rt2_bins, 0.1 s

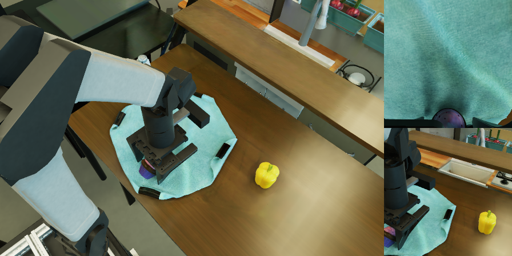R 187 64 21, -3 -1 -100, 1 -100 1, 74. Camera 68 -212 619, 37 41 -83, 74 -67 0

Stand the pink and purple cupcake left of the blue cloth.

0 128 128 128 128 128 128 137
